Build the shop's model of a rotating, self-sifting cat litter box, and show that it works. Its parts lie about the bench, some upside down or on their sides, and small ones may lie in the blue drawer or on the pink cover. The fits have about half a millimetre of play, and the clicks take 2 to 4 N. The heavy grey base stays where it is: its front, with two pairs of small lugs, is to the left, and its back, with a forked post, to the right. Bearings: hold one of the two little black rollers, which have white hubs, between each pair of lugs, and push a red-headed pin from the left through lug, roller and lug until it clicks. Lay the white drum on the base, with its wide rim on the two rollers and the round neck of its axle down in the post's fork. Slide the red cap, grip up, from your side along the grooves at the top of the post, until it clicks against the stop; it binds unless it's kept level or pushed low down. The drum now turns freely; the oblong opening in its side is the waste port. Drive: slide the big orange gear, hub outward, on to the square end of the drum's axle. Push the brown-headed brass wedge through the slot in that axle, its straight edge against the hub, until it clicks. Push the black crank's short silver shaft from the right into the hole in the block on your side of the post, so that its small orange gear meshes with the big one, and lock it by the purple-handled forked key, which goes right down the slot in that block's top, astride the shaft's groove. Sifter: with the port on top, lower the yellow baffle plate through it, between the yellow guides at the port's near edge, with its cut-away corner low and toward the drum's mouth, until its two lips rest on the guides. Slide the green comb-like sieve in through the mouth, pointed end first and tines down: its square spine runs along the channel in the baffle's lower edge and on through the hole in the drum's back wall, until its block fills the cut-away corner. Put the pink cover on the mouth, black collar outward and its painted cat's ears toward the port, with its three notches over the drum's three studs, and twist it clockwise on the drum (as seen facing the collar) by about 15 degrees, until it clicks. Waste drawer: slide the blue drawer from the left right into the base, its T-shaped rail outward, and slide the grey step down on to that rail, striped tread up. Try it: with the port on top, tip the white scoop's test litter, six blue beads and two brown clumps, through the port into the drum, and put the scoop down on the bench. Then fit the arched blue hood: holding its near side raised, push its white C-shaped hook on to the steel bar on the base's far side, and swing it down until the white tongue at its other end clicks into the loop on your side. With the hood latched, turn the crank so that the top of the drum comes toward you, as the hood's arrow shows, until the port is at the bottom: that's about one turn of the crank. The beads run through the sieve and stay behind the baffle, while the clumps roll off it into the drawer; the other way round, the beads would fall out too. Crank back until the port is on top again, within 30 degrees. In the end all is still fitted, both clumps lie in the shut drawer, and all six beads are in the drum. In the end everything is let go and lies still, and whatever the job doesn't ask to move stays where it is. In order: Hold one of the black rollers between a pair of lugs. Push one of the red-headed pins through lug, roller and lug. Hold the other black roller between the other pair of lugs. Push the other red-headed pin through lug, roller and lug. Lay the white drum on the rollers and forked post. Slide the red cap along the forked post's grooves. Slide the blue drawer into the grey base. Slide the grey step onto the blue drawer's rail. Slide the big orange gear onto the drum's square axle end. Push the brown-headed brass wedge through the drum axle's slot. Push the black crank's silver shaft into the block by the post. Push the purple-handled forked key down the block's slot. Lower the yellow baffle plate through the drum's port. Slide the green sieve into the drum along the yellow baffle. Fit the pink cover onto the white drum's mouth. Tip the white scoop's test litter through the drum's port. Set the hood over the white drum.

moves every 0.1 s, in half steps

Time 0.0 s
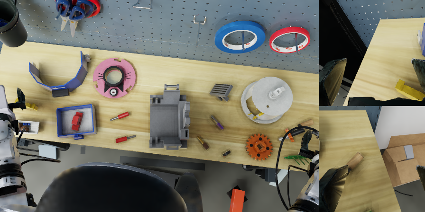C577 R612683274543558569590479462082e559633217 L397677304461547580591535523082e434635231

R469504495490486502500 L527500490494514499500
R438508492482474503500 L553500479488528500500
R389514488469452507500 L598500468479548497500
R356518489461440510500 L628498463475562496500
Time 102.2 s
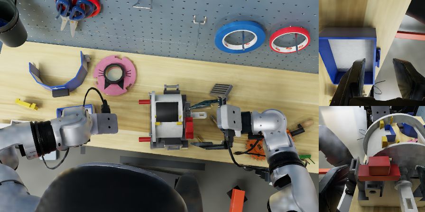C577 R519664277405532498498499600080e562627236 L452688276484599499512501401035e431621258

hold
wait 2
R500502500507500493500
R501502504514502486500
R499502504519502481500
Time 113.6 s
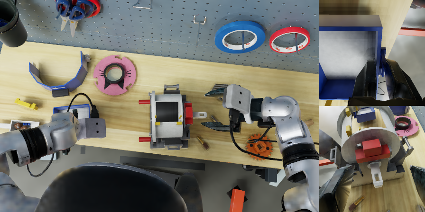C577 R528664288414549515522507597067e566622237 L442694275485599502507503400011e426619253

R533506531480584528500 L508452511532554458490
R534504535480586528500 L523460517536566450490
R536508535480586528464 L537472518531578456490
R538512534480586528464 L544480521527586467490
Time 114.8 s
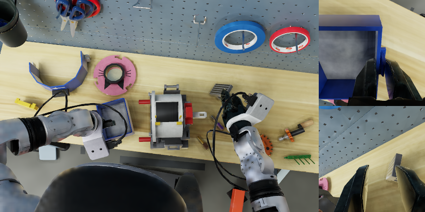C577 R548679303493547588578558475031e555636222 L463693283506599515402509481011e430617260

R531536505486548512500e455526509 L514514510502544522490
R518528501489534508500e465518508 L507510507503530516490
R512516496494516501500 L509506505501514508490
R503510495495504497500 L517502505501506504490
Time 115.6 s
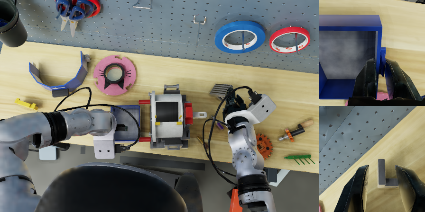C577 R552683304508552585568560457031e550639224 L468696283500599515400500500011e437620263

R493504495 L521498507
R493504497 L523498506
R496502499 L524498508
L524498508
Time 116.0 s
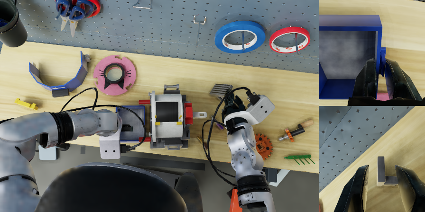C577 R551683304508552585569559458031e550639224 L472697283500599515400500501011e440622264

L518498509
L511496508
L505494507
L505494505
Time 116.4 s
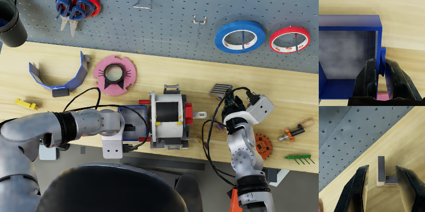C577 R551683304507552585569559458031e550639224 L473697284499599515400499500011e441622264

L507494505
L507494505
L505494505
L505496503
hold
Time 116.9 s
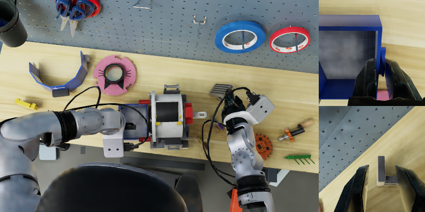C577 R551683304507552585569559458031e550639224 L473697285500599516400500499011e441622264

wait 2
L502500500
L502498500
L504498499
L506498497502502500490
L506498499
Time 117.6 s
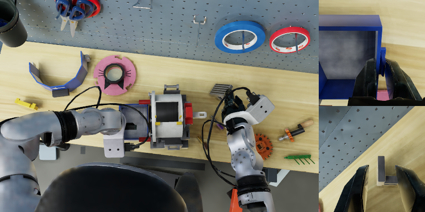C577 R551683304507552585569559458031e550639224 L474696284501599516400501499011e441622264

L508500499
L508502501
L510502500
L511502502
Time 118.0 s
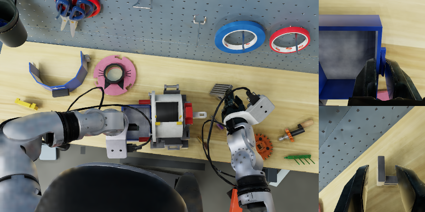C577 R551683304507552585569559458031e550639224 L476696284501599516400501500011e442623264

L511500502
L515500504
L516500501
L516500501
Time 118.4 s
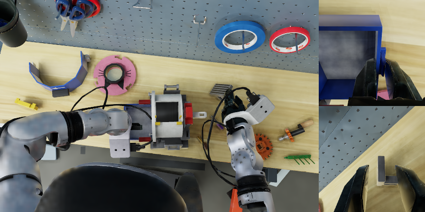C577 R551683304507552585569559458031e550639224 L477696284500599517400500499011e444623265

L516500499
L518502501
L516502501
L516500499
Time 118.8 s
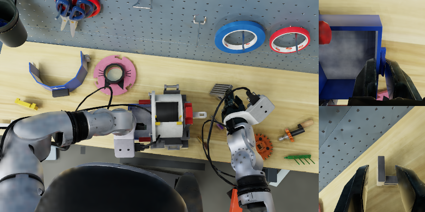C577 R551683304507552585569559458031e550639224 L480696285500599517400500500011e446624265

L514500500
L514500500
L516502499
L518502499
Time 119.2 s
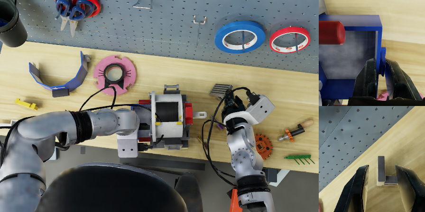C577 R551683304507552585569559458031e550639224 L482696285500599517400500500011e447624265

L516500499
L514500500
L518500501
L518500501
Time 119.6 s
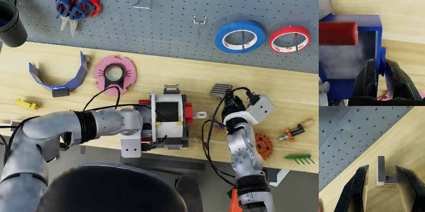C577 R551683304507552585569559458031e550639224 L484696285499599517400499500011e449625265

L520500501
L522500500
L518500501
L512500500
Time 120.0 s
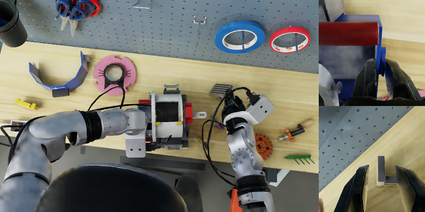C577 R551683304507552585569559458031e549639224 L487697285499599517400499500011e451625266

L508500499
L506498499
L506498499
L508500499
L506500499
L504500501
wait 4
R497506507 L500500500
R496514513
R495522517 L500500500500500500514
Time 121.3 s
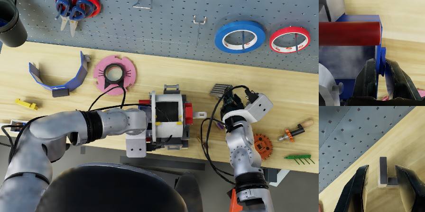C577 R550684306507552585568560458031e548640226 L487697285499599516400499500011e452625266

R495526517 L500500500500500500514
R495526517 L498500500500500500511
R494526515
R496522511 L494488499
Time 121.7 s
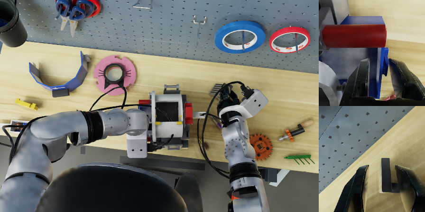C577 R549688309507552585568560458031e546640231 L488696284500599516400500500023e452625266

R497518507 L493474497
R498510502 L495466495
R498504502 L497464492
R498500502500500500468 L485466492
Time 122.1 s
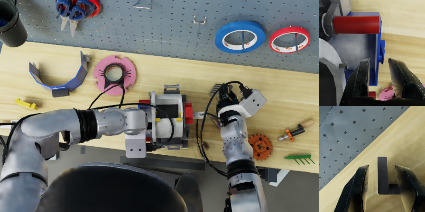C577 R549690309508552585568559457024e545640233 L487691284500599517400500500023e448623266

R496500503500500500468 L472468492
R496498503500500500483 L462476492
R498498500500500500491 L462482492
R498498500500500500491 L466488489
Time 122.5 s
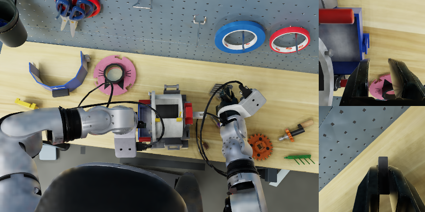C577 R549690309508552585568559457010e545640233 L481686284500598518400500499023e442620266

R498498500500500500491 L478494489
L482498489
L478498491
L476498492
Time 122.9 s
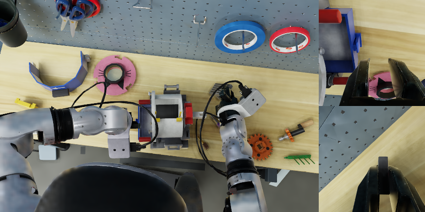C577 R549690310508552585568559457010e545640233 L478685284500598518400500500023e439619265

L478498491
L480498491
L479498493
L481498493
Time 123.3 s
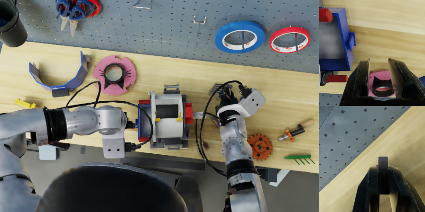C577 R549690309508552585568559457010e545640233 L475684284500598518400500500023e436618265

L487500492
L490502491
L493504493
L491504493
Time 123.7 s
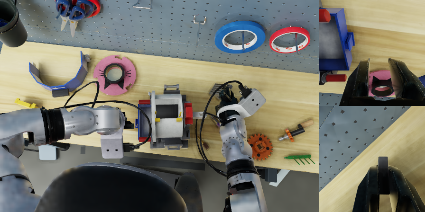C577 R549690309508552585568559457010e545640233 L475683284501598518400501500023e435617265

L491504493
L491504493
L495504495
L497502496
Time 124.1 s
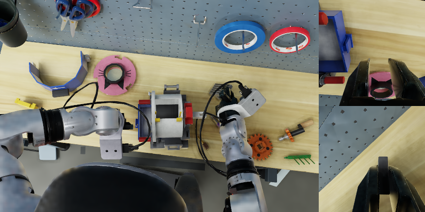C577 R549690309508552585568559457010e545640233 L474684283500599517400500500023e435617264

hold
hold
hold
R500490500 L489476510499504496540
R500478500 L481452519499506492540
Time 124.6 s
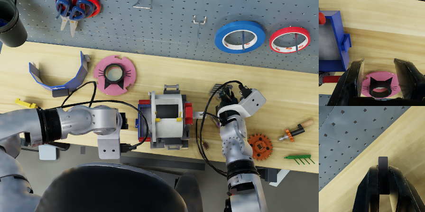C577 R549689309508553585568559457010e546639232 L472682284500599516400500501047e434615264

R495454497506488501491 L485414533497510482540
R489436492512478500491 L500390538494514475523
R472416480526452500491 L548392533488516465510
R455406471536430500491 L593406523483516458500
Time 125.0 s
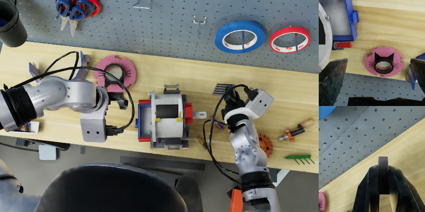C577 R548679306493545589576560476010e553637225 L474664291516598512401515508079e430604266

R448400464540416500491 L615418522482510454500
R443400463543412501491 L616420526482506454500
R449402458543414501491 L618420527482506454500
R456406452540416500491 L618418529482506454500
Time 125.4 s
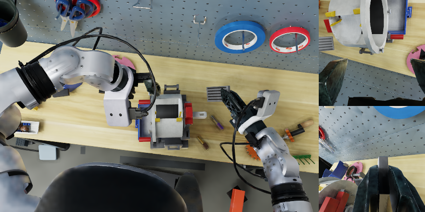C577 R539661299446522581573560533010e563630221 L496651294542591500410542511079e440604273

R464416455536426498491 L623432523484504454500
R472426462532434497491 L628444514484502452500
R484448476524456498491 L613472500487498456500
R495464485518472499491 L600490490489494459500
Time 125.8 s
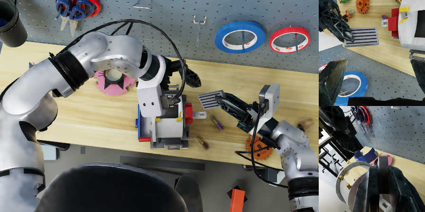C577 R533650292419511558554550567010e567625223 L518644293565575490425566507079e452606276

R503480493510488500491 L570502493496492472500
R510488500506496499491 L548502498499494482500
R511492504 L525496504500496490500
R511494506 L511496506
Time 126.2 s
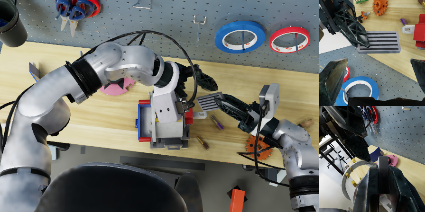C577 R532649291416509554551549571010e567624224 L526646292573568490432573504079e455609275

R511494506 L505494507
R511494506 L505494503
R509494507 L505494503
R507494505 L505494503
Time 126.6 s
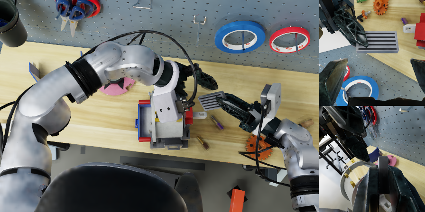C577 R533648292417509555552548571010e567624224 L526646292573567490433574503079e456610275

R505496503 L505496503
L502496502
L502496502
L500496502
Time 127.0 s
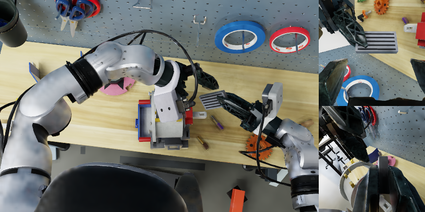C577 R533648292417509555552548571010e568624224 L526645292573567490433574503079e456610275

hold
hold
hold
L510508498502498500500
L520516497502496500500
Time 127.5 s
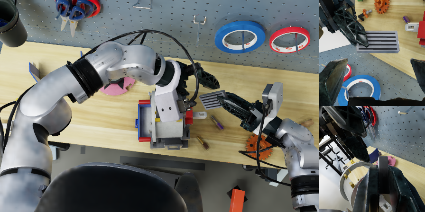C577 R533648292417509555552548571010e568624224 L527645293574567491433574504079e456610275

L524520496502496502500
L517524495
L512524498
L508522499
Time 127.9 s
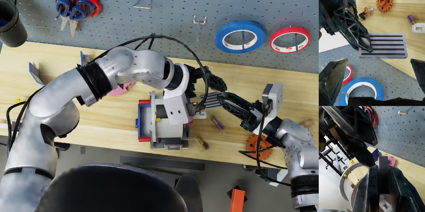C577 R533648292417509555552548571010e568624224 L531647292574567493433574504079e459611275

L508522497
L510520496
L509520494
L506518497
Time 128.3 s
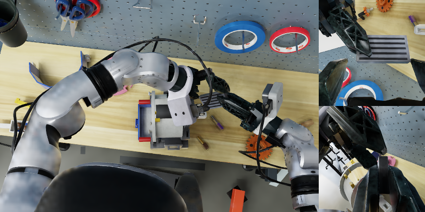C577 R533648292417509555552548571010e568624224 L533650292574567493433574503079e461611275

L502512498
L499510496
L499508496500500500460
L499506496500500500460
